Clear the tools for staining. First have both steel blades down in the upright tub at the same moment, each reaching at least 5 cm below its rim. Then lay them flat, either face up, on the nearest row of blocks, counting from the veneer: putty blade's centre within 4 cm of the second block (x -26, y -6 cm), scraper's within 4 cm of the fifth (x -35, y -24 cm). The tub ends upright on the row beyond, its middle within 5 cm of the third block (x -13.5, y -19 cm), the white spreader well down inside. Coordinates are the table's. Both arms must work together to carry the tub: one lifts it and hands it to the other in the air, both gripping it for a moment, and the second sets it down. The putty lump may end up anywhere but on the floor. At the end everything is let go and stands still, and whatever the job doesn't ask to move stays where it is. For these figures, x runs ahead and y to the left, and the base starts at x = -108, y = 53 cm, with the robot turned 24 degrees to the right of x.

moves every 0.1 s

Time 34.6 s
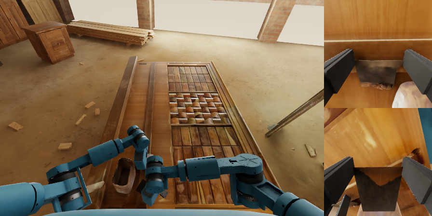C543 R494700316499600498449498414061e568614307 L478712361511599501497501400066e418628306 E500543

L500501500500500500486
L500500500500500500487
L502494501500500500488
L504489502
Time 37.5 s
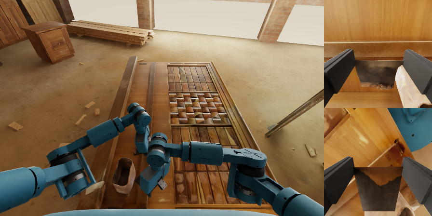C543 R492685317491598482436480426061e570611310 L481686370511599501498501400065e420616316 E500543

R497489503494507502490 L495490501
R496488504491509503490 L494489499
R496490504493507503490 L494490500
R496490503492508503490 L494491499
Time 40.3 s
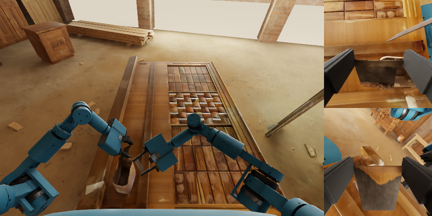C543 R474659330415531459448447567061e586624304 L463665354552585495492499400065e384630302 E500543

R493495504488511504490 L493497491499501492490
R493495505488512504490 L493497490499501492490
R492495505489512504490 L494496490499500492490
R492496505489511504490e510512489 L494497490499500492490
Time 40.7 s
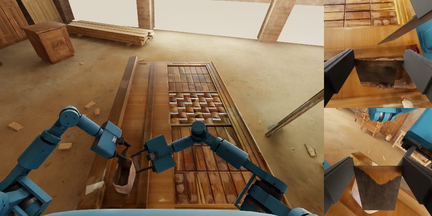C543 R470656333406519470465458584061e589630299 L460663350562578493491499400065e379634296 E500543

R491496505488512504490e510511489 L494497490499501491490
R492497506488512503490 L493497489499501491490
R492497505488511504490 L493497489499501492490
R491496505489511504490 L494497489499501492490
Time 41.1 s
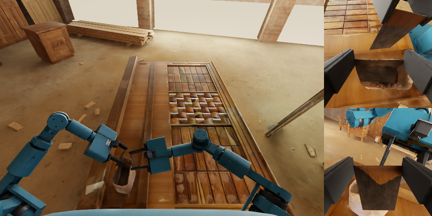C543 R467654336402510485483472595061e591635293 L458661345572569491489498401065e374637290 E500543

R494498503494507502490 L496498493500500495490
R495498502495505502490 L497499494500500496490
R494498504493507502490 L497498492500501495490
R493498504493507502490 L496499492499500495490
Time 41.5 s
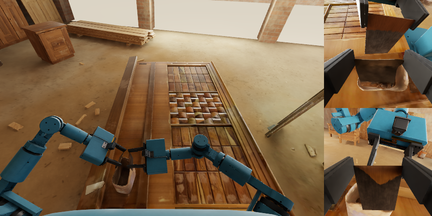C543 R464653337400506493492480598061e592638289 L457660343576564490488499401065e372638286 E500543

R495498502496504502490 L497499495499500496490
R496499502496504501490 L497499495500500497490
R495499503496504501490 L497499494500500497490
R495499503496504502490 L498499494500501497490
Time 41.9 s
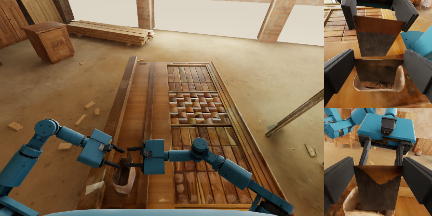C543 R462652339400503500500487599061e591640287 L455659340580560490488499401065e370640282 E500543

R495499503496504501490e502500500 L498499495500501497490
R496499502497504501490e503499501 L498499495
R497499502497503501490 L498500496499500498490
R497499501 L499500497
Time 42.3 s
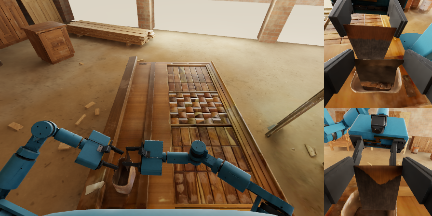C543 R461652340400502505505492600061e591640286 L455659338581557489487499401065e370640280 E500543

R497500501499501500490 L498500497
R497500502498502501490 L499499497500500499490
R498499502 L499499497
R498500501499501500490 L499500497500500499490
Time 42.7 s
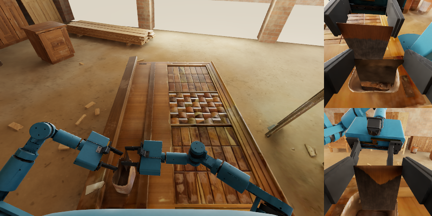C543 R459651340400501507507494600061e590640285 L454659337582556489487499401065e369641279 E500543

R498500502499502500490 L499500498
R498500501498502500490 L499500498500500499490
R498500501 L499500498
R498499501499501501490 L499500498500500499490
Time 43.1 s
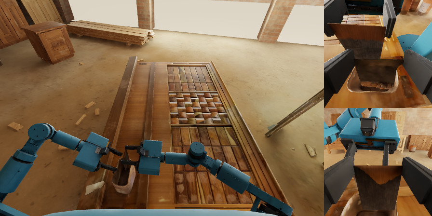C543 R459651341400501510509497599061e590640285 L454659336583555489487499401065e369641278 E500543

R498499501 L499500498
R498500501499501500490e502498503 L499500498500500499490
R498500501499502500490e503498504 L499499498
R498501501499501500490 L499499497500501499490
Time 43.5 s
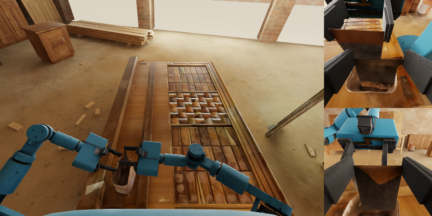C543 R458651341401500512512499599061e590640285 L453658335584554489487499401065e368642277 E500543

R498500501499501501490 L499500497
R498499501499501501490 L499500498500500499490
hold
hold
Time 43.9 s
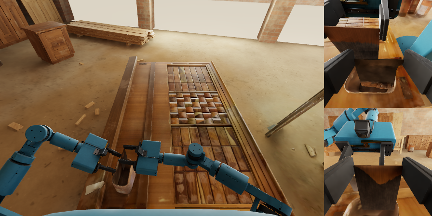C543 R457650342401499512512499599061e590640285 L453658334584553488487499401065e368642276 E500543

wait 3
R501506499 L501506499
R502511497500501499490 L501512498
R502513496 L502514497
R502512496 L502513497
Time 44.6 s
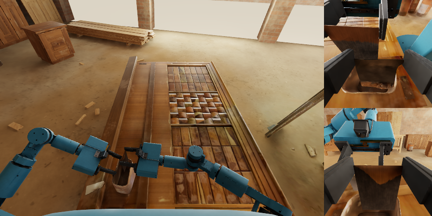C543 R458654341401500514514499599061e589641283 L453661334584553489487500401065e368643274 E500543

R500512497 L501513498
R500514500 L500514499
R500514500 L500514499
R500514500 L500514499
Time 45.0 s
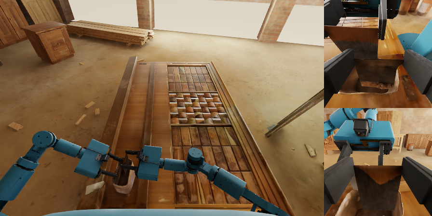C543 R458660341401500514513499599061e587642281 L453668333584553489487500401065e369644272 E500543

R499509500 L500510500
R499509500 L500510500
R500513500e496498502 L500512500
R500514500e496498502 L500514500
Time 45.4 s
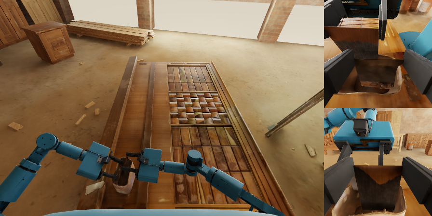C543 R458666341401500514514500599061e584643280 L453673333584553489487500401065e370645271 E500543

R500515500 L501514500
R500509500 L501510499
R499509500 L500510499
R500513500 L500512500
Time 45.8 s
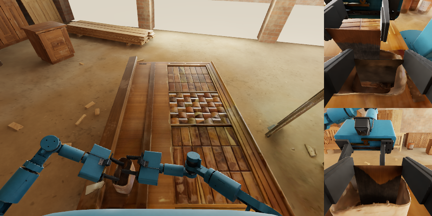C543 R458671340401500513513499599061e581642280 L453677333584553489487500401065e371645270 E500543

R499514500 L500514500
R499510500 L500511500
R499509500 L500509499
R500510500 L500510500
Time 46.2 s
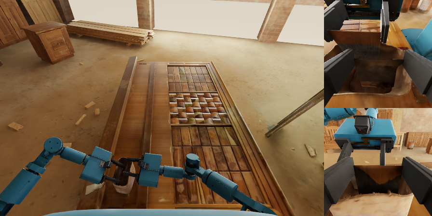C543 R458676340401500514514500599061e578641280 L453682333584553489487500401065e372646270 E500543

R500505500e499497504 L500506500
Re502498504
hold
hold
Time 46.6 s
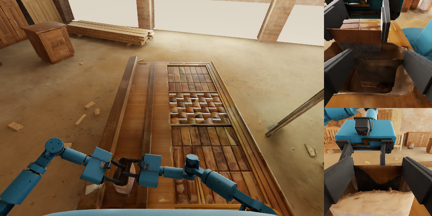C543 R458676340401500514514500599061e578641281 L453683333584553489487499401065e372646270 E500543

R500494500 L500494500
R500488500 L501488500
R500487500 L501486500
R500489500 L500489500
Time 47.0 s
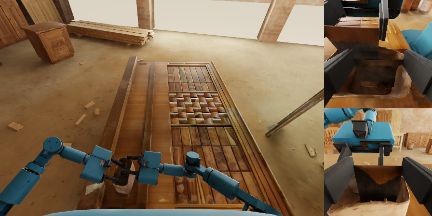C543 R458671341401500514514500599061e581641282 L454679334585552489488499401065e372646270 E500543

R501489499 L500489500
R501487500 L499487500
R501487500 L500485500
R500488500 L500487500
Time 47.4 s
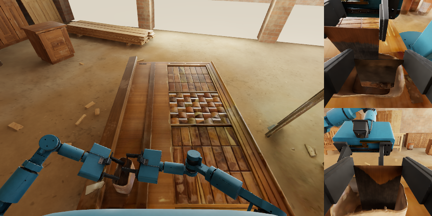C543 R458666341401500514514500599061e585641282 L454674333585552489488499401065e371645271 E500543

R500487500e513497509 L500487500
R501486500e514496510 L500486500
R502487500 L500486500
R500488500 L500487500
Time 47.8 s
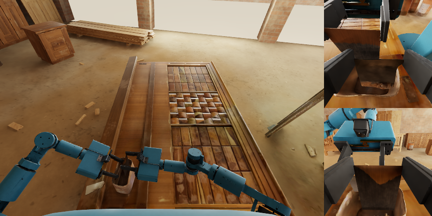C543 R458661340401500514514501599061e589640285 L454668333584552489487499401065e370644272 E500543

R500488500 L500487501
R500486500 L500487501
R501486500 L499486500
R501491500 L499490500
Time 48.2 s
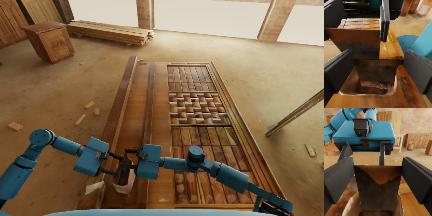C543 R458655341401500514514500599061e592639287 L454663333584552489487499401065e369643273 E500543

R500497500 L500496501
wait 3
B501494498
B501489496
B501485494
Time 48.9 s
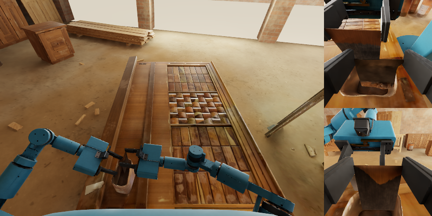C543 R458655341401500514514500599061e593639287 L455662334584552489487499401065e370643274 E500543

B501482493
B501481493
B501481492
B501481492
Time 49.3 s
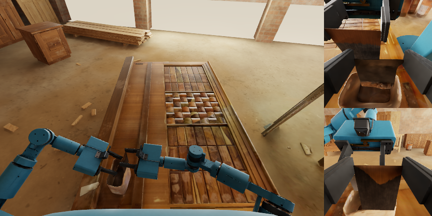C543 R452657339401500515515500599061e586641284 L448664332584552488486499401065e362645273 E500543

B501481492
B501481492
B501481492
B501481492
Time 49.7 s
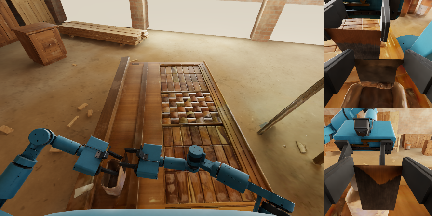C542 R456656336401500514514500599061e591640283 L452663329584552489487499401065e367645269 E500543

B501481492
B501481491
B501481491
B501481491
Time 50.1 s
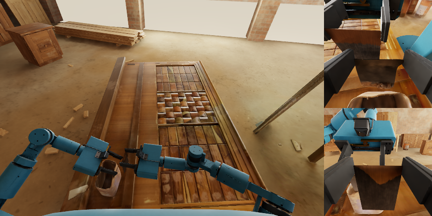C542 R459659341401500513513500599061e594643288 L455666334585552489488499401065e370648273 E500543

B501481492
B501481492
B501481492
B500481492
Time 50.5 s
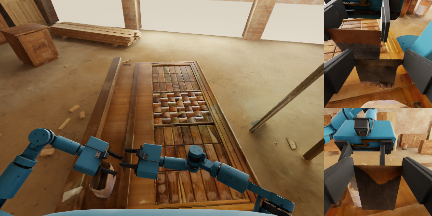C543 R458658342401500513513500599061e593642290 L454665335585552490488499401065e369646274 E500543

B500481492
B500481492
B500481492
B500481492
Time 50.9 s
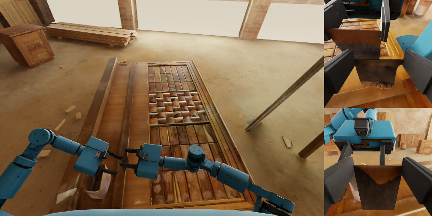C543 R457655340401500513513500599061e592640288 L453663333585552489488499401065e368644273 E500543

B500481492
B500486494
B500491496
hold
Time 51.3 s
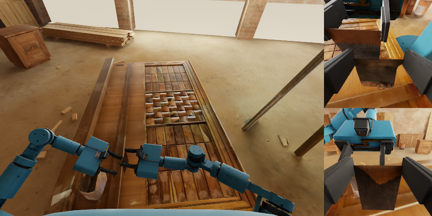C543 R457657339401500513513500599061e592642286 L453665332585552489488499401065e368646271 E500543

hold
hold
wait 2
R506503499 L503503499
R511506499 L507505499
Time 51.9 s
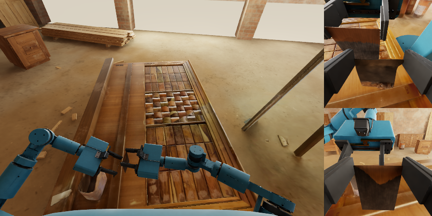C543 R458658339401500513513500599061e593642286 L453665331584553489488499401065e368646271 E500543

R511507499 L506505499
R510507499 L507504499
R511507499 L507505499501501500490
R511506499 L506505499
